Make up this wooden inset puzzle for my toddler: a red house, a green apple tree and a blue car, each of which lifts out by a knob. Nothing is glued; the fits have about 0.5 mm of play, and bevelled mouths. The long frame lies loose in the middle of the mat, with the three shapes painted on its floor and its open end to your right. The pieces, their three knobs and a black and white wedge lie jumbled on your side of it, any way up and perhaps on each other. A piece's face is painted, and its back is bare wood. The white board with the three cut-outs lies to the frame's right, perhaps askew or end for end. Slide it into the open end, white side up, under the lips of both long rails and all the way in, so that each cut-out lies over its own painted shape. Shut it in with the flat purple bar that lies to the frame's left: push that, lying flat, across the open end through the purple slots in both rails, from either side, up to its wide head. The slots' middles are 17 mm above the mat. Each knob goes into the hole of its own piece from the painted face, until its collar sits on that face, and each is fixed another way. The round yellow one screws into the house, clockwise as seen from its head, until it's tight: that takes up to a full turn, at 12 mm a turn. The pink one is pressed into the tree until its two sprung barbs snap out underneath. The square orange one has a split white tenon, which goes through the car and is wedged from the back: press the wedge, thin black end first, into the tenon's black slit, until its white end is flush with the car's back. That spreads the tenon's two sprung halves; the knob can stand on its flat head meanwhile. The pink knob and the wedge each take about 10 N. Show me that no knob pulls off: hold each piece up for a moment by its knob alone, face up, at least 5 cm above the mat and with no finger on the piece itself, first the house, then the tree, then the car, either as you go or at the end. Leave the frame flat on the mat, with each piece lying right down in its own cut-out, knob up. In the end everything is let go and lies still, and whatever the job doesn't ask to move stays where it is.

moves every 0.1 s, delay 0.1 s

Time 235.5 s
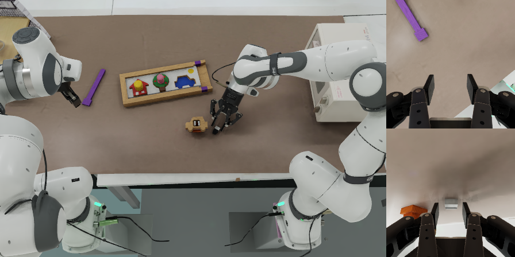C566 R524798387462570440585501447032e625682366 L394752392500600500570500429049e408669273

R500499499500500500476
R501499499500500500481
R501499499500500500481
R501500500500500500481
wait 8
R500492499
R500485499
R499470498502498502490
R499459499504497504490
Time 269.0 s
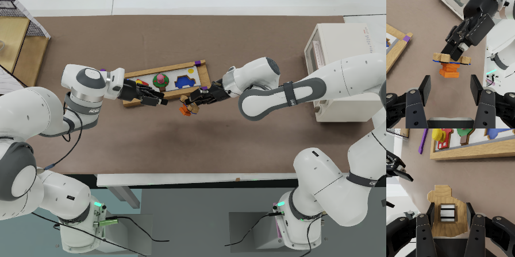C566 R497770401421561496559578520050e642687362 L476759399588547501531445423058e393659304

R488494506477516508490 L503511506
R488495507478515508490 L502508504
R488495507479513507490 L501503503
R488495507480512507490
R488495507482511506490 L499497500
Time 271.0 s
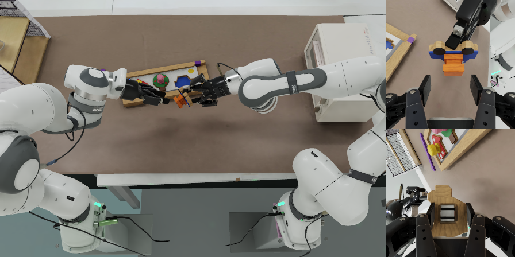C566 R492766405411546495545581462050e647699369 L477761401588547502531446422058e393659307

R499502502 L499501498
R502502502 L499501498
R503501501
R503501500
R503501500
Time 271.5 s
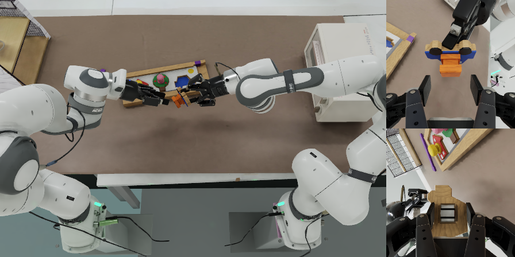C566 R491766405411546495544581461050e645699370 L477762400588547502531446422059e393659307

R503501500
R503501500
R502501500
R502501499
R502501499
R502501499
R501501498
R501501498
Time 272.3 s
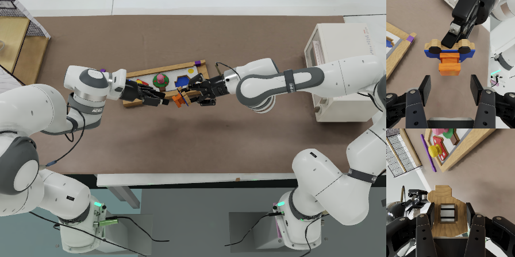C566 R492767406411546495544581462050e645699370 L477762400588547502531446422059e393659307

R500500497
R500500497
R500499498
hold
hold
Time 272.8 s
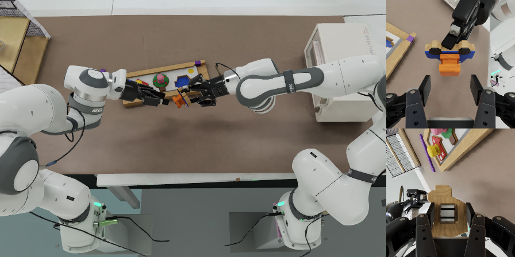C566 R492767405412547495545581462050e645698370 L477762400588547502531446422059e393659307

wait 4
L504502500
L509505500
L514508500
L518512501500500502500
L518515502
L518517503
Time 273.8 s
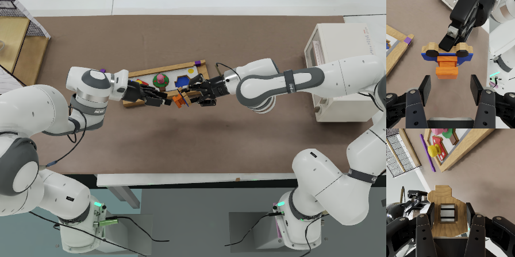C566 R492767405412547495545581462050e645698370 L480761399588547503532445423059e393659307

L517517505
L516517506
L514515508
L515514509
L515513510
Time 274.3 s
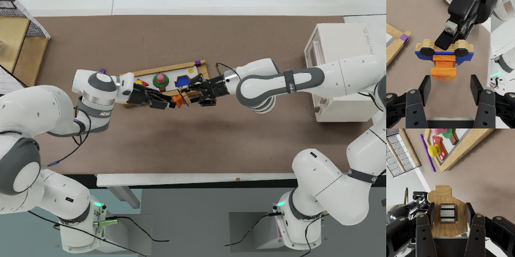C566 R492767405412547495545581462050e645698370 L483764398588548503533444424059e395659308

L516513510
L515514510
L515514510
L512513509
L511512509
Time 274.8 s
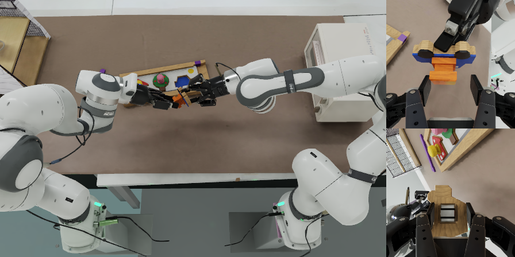C566 R492767405412547495545581462050e645698370 L486765398588548503533444424059e395659310

L509510509
L509510509
L508509509
L508510509
L507510508
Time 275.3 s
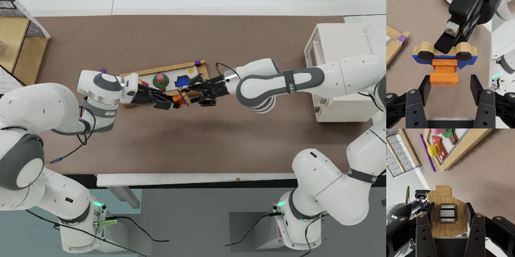C566 R492767405412547495545581462050e645698370 L487766399588548503533445423059e396659311

L506509506
L503506504
L501502502
hold
L498497498
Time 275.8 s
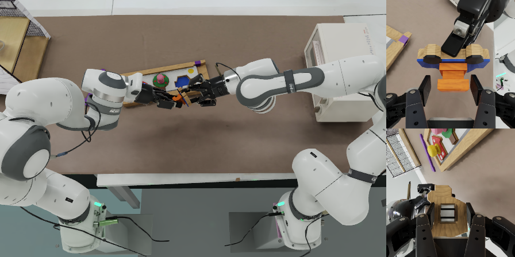C566 R492767405412547495545581462050e645698370 L489769401587548502532446422059e398660316

L498496498
L497497498
L498497498
L498497498
L498497498
L498497498
L498497498
L497497497
L497499497
L497500497
L498501497
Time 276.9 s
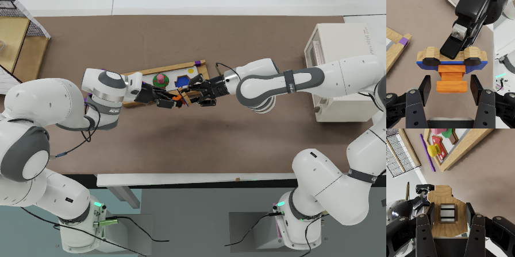C566 R492767405412547495545581462050e645698370 L489768401588548503532446422059e398660315

L499501499
L499500500
hold
L500500501499500500460
L500500501499500500460
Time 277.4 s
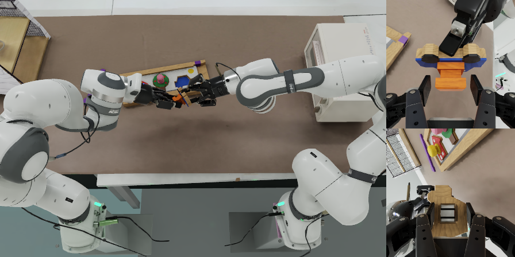C566 R492767405412547495545581462050e645698370 L488768400587548503532446422058e398660315

L500500501499500500460
L500500501499500500460
L500500501499500500464
L500500501499500500464
L500500501499500500464
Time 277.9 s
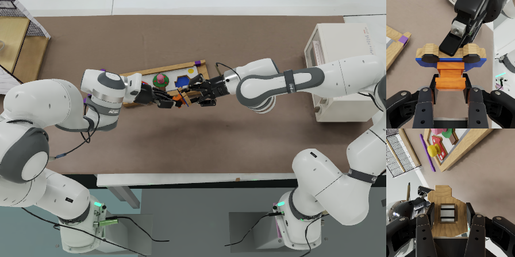C566 R492767405412547495545581462050e645698370 L488768400587548503532446422036e398660315

hold
hold
hold
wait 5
R500501500500500500514
R500501500500500500512
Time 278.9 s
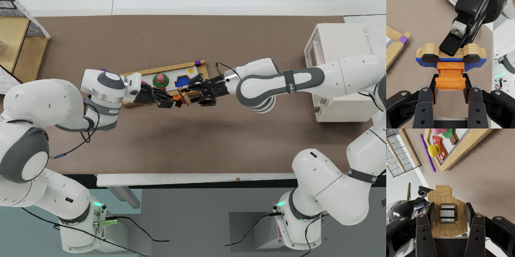C566 R492766405412547495545581462050e645698370 L488768400588548503532445423036e398660315

R500501499500500500512
R500501499500500500506
L502500499
L502500498
L502500498
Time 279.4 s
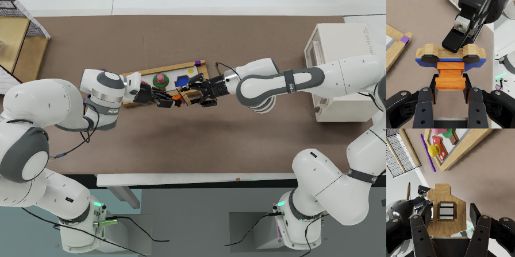C566 R492766405412547495545581462062e646698369 L488768401587548503533445423036e398660315

L502500498
L502500499
L502500499
L502500499
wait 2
R506497500
R513494500
R526487500 L495498500
R537481500 L489495500
R536482499 L488494501
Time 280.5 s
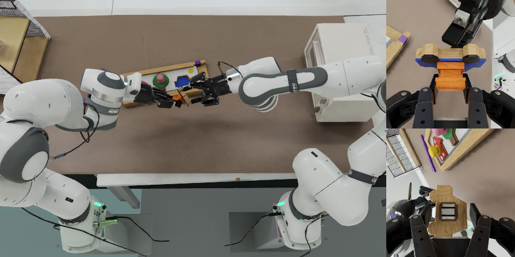C566 R495765406412547495545581462062e648697367 L488768400587549502532445423036e398660315

R540485497500500495500 L485490503504501501490
R542488494500500491500 L482487505508501502490
R540492494500500489500 L482484505509501503490
R545498495501501484500 L485486507513502504490
R548505495502501480500 L489490508516502506490
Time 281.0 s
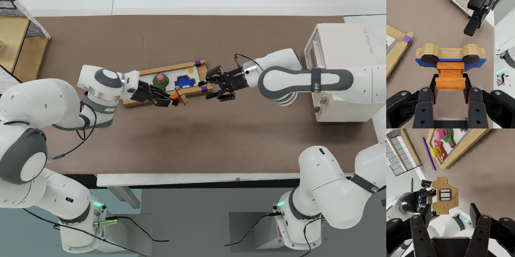C566 R509757406413549494548579461062e658693351 L485766401586551502532449420036e397659313

R548508496502501478500 L492494508517503507490
R550510496502501476500 L495496508518504508490
R551510497501501475500e478460444 L497497509519505509490
R549509498501502476500e477466450 L497497509519505508490
R550508499501502476500 L497496509519506509490
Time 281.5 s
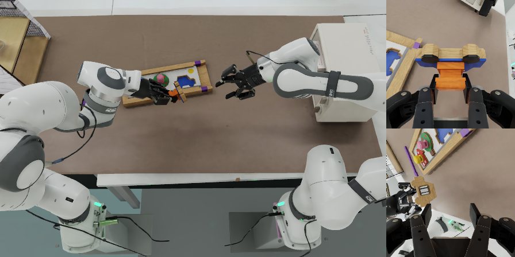C566 R527755404426567495564568463062e659683331 L484765405581558507532467411036e396659310

R550507501501502476500 L497497509519506509490
R548505502501501477500 L498496509518506509490
R549503502501501478500 L498496509518506509490
R550502502501501478500 L498497509518507510490
R548501502500502478500 L498497509518507510490
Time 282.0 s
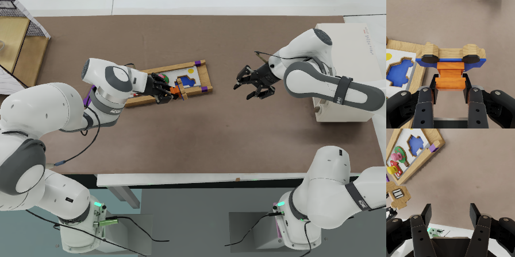C566 R545755403445583496579551465062e655677315 L485765408574565514529487405036e398659310

R548500502500502478500e477484476 L498498509518507510490
R549499503501501478500 L499499510518508511490
R543500504501501480500 L498499509517507510490
R544501504501501479500 L499500511518508512490
R545500503500501479500 L499501513519510513490
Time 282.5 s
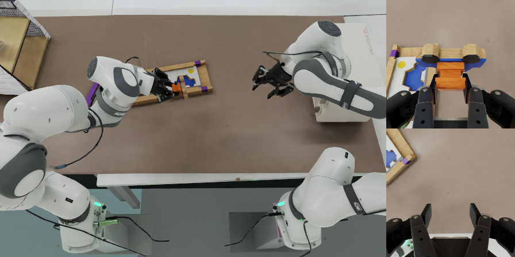C566 R564753402467594498589530465062e652675305 L485764412566572522520511403036e399659309

R534501503500501483500 L499502511515508511490
R533500503500501484500 L500503513515509511490
R534500503500501484500 L500505515517510513490
R534500503500501484500e478487494 L501505518518511516490
R532499503500501484500e478487494 L502506519519511517490
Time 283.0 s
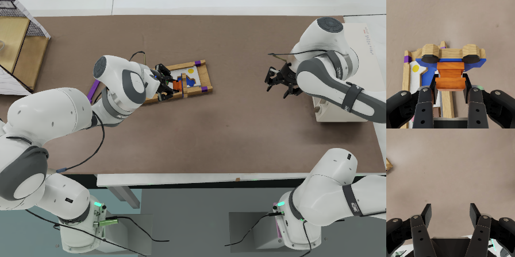C566 R576753402482598499592516465062e650674300 L486763415558576529508530405036e400660309

R526499504500501486500 L503506519518511518490
R521500505500500488500 L502505520517510517490
R517501505500500490500 L501505520516510517490
R515501505499500491500 L499504521516510517490
R511501504499500493500 L499504521516510518490
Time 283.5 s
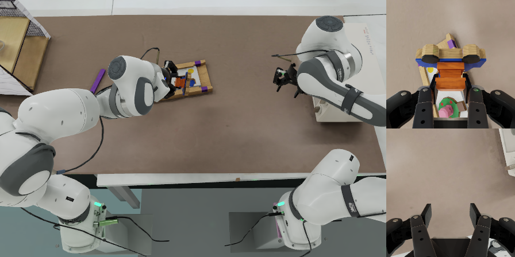C566 R585752401494600500593506464062e647673297 L488763420544581538483549415036e403660312

R507501505499500494500 L499504521515510518490
R505501505500500495500 L499504521514510518490
R503501505500500495500 L499503521514510518490
R503501505500500495500 L500501521513511518490
R503501505499500496500 L500501521512511518490
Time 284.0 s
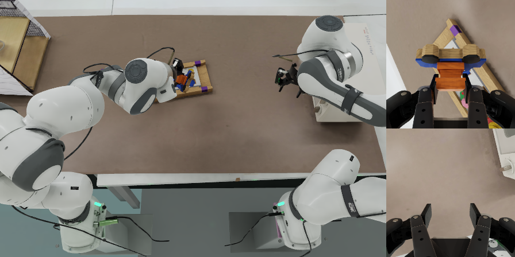C566 R586752401496600500593504464062e646672297 L488764425529582549458557430036e407661314

R502501505499500496500 L500501520511511519490
R502501504 L501501520511510520490
R501501502 L502500520510510520490
L503499520509510520490
L503498520508511520490
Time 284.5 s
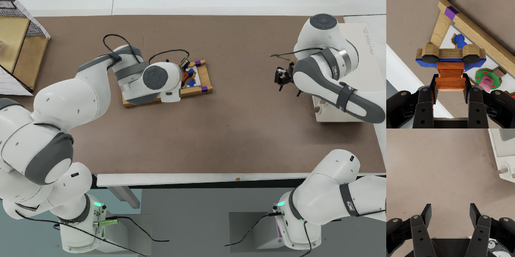C566 R587752403501600499593499464062e643670299 L489764431513579560431550448036e410662319

L504498520508511520490
L505499520506511519490
R499499499 L506500519505510518490
R499499499 L507502517503510518490
R499499499 L508506513502510518490
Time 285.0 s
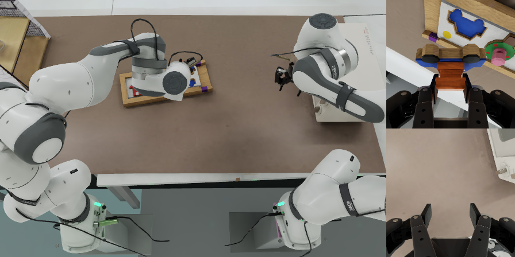C566 R587752403501600499593499464062e643670299 L489761439498572570413534463036e405663331

R499499499 L508507511501510518490
R499499498 L507507510501510519490
R499499498 L505506510501509518490
R499499498 L504505509501508517490
R499499498 L504506509501508516490
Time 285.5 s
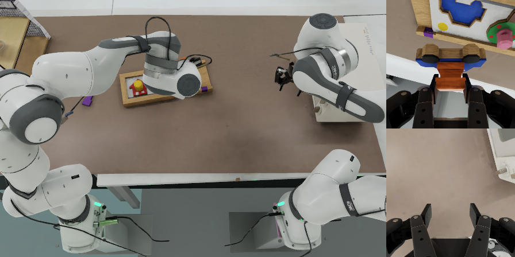C566 R587752403501600500593499464062e643670299 L490762442490568573406518471036e402667342

L504506508500508515490
R499501498 L503510507499507513490
R499501499 L503514506499506511490
R499502499 L502518504498505509490
R499502499 L502521503498504507490
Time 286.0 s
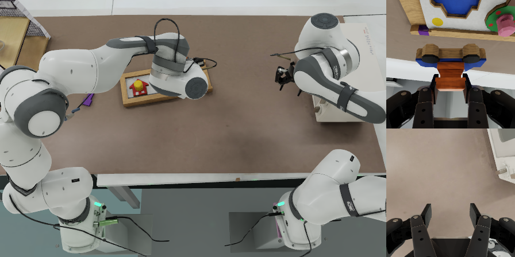C566 R587751403500600500593500464062e643671298 L491762444485564576403505476036e404669346

R499502499 L502518502497503505490
R499502499 L501517502497503504490
L501515501498502504490
L501515501498502503490
L501513500498502503490
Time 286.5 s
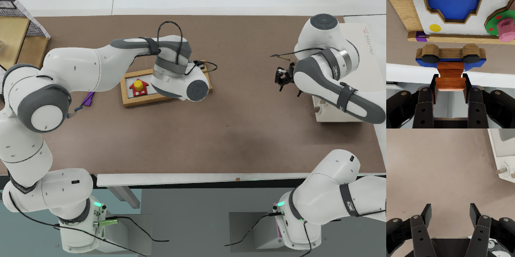C566 R587752402500600500593499464062e643671298 L491767445484564576403502478036e404671350

L502513500498502502490
L501513500
L501512500
L501511500
L501509500
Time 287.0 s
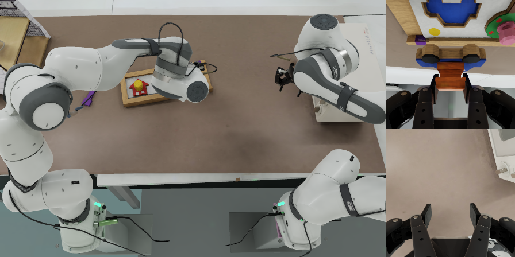C566 R587752402500600499593499464062e643671298 L491769445485564575402501479036e404672351

L501507499
L501507499
L501506499
L501506500
L501505500
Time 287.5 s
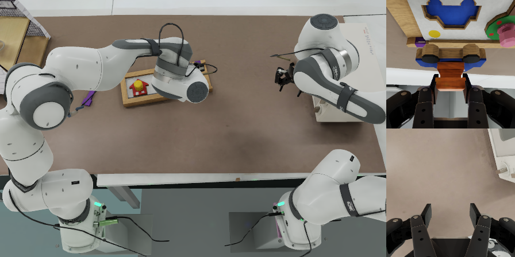C566 R587752402500600500593499464062e643671298 L491770445485564575402501479036e404672352

L500503501
hold
hold
hold
hold
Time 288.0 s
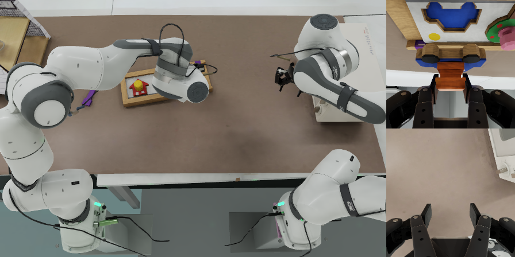C566 R587752402500600500593500464062e643671298 L491771445484565575402501479036e405673353

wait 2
L500506499
L500513499501500501490
L500522498501501501490
L500528497
L500526496
L499523496501498498490
L499519496
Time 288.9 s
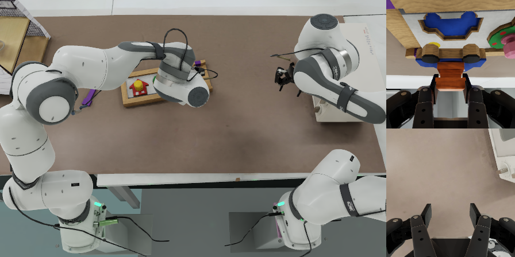C566 R587752403500600500593500464062e644671298 L492778445484564575402498482036e406676356

L499514496502498498490
L499512496
L498511497
L498511498
L497509498501498498490
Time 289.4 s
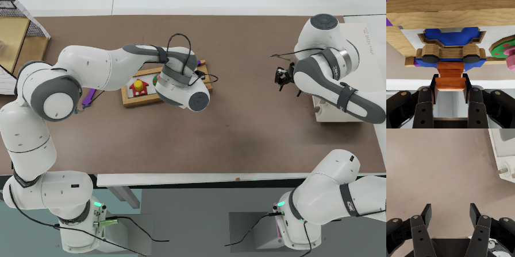C566 R587752403500600500593500464062e644671298 L492783445484563576402497482036e407678359

L498509497500498498490
L498509497500498497490
L499507498501498497490
L499505498501498497490
L499504498501498497490
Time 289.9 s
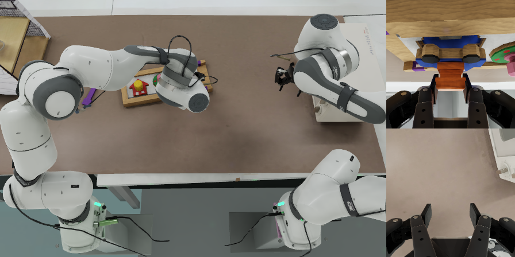C566 R587752403500600500593500464062e644671298 L492785445484563576402497482036e407679360

L499502498501498497490
L498501498501498497490
L498501498501498498490
L498502498
L498502497
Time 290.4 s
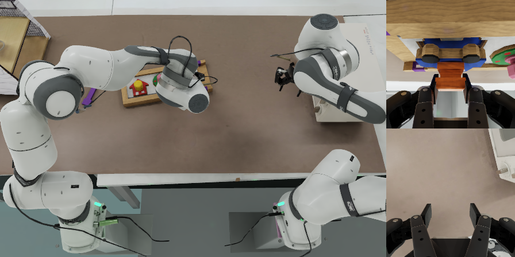C566 R587752403500600500593500464062e644671298 L492786445484563576402499481036e407679361

L498501497
L498501498
L498500499
hold
L500500501
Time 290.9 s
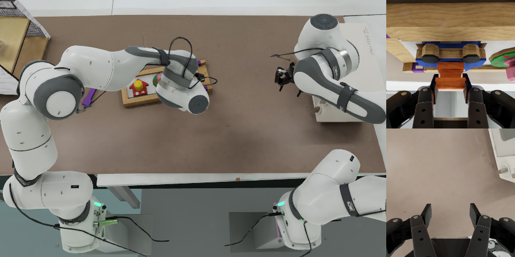C566 R587752403500600500593500464062e644671298 L491786445484563576402499480036e408679361

L501501502
L501503502
L502504502
L502505501
L502506501
L502507501
L502508501
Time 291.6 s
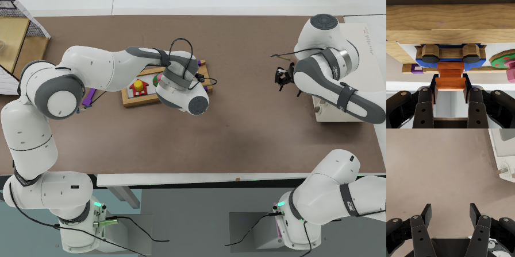C566 R587752403500600500593500464062e644671298 L491787445484562576402499480036e408680361

L501510499499500499490
L501510498498500499490
L501509498
L501507499
L501505499
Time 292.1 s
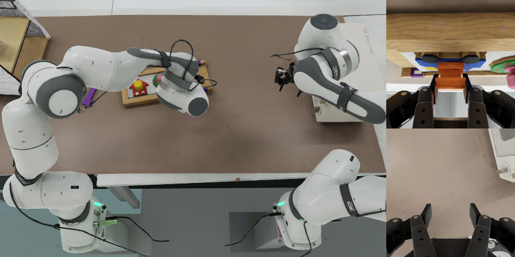C566 R587752403500600500593500464062e644671298 L491790444484563576402499480036e408681362

L501504500
L501503500
L501503500
L501503500
L501502500
L501502499
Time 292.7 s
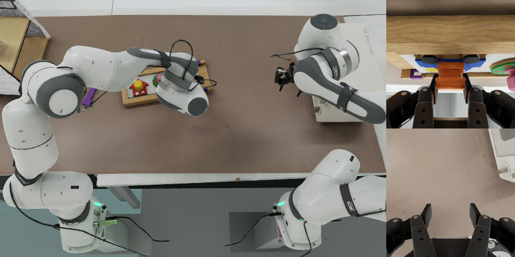C566 R587752403500600500593500464062e644671298 L491790444484563576402499480036e408681362

L501502499
L501502499
L501502499
L501502499
L501502499
L501502499
L501502499499500500520
L501502499499500500520
L501502499499500500520
L500501500499500500514
L499497502
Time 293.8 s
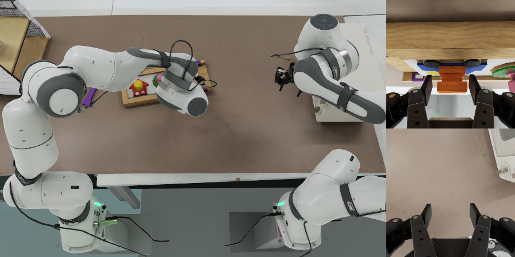C566 R587752403500600500593500464062e644671298 L492792444485564575402500481055e408681363

L499494503
L499493503
L499494502
L498495501
L498496500
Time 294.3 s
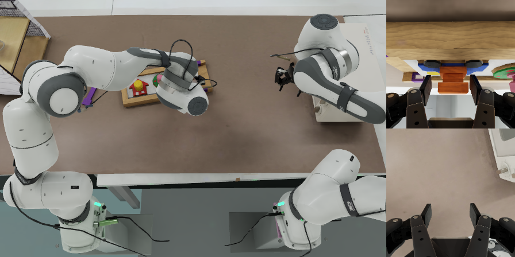C566 R587752403500600500593500464062e644671298 L492792444485565575402500480057e408681363

L498497500
L498497500
L498497500
L498497499
L499492494
L500488489
L498479477500498500500
L496472467500497498500
L483477470499493493500
L469485478499489489500
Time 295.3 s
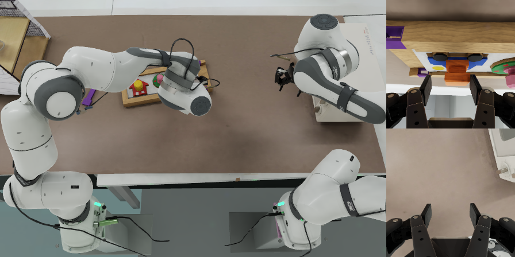C566 R587752403500600500593500464062e644671298 L494786439485566574402502478057e408678359

L459494486498485484500
L455501490497483481500
L455503490496481480500
L456503489496481480500
L458501488496480481500
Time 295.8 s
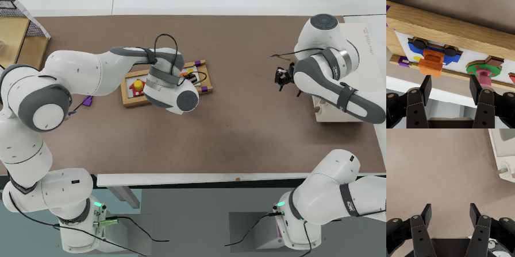C566 R587752403500600500593500464062e644671298 L483784436486572568410519461057e403670349

L459500487497480481500
L459499487497479482500
L459499487498478483500
L458498488498478484500
L459498488498477484500
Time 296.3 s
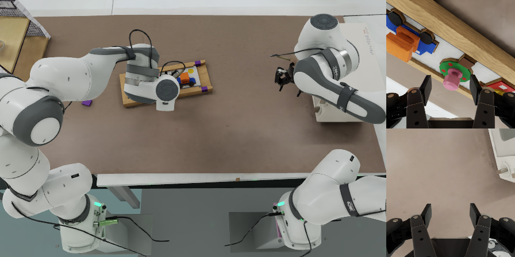C566 R587752403500600500593500464062e644671298 L470785433488580558429534439057e402665337

L459498489498477484500
L458498491498476485500
L458498491498476486500
L459498491498477486500
L460498491497478487500
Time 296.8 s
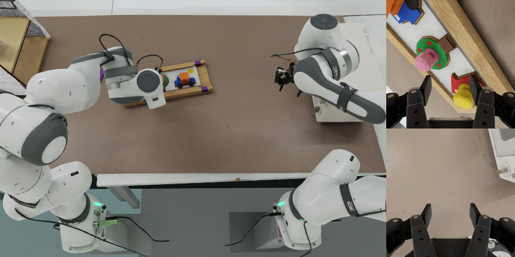C566 R587752403500600500593500464062e644671298 L456786430490586549458541419057e406662325

L461498491497479488500
L463498490497479488500
L465498489497479489500
L465499488496479489500
L465499487496478489500
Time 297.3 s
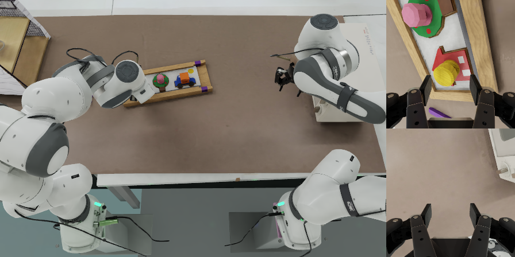C566 R587752403500600500593500464062e644671298 L442786429491591541491540409057e407661317

L465500487495478490500
L465501487495478491500
L465502486494478492500
L465502486493478492500
L465502485493477492500
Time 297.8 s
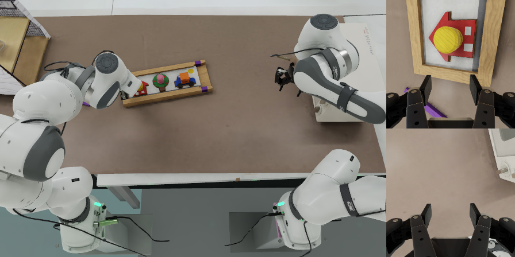C566 R587752403500600500593500464062e644671298 L429786427494594532525533409057e405660314

L465502485493477493500
L465502484493477493500
L466502484492476493500
L467502484492475494500
L467502485492474494500
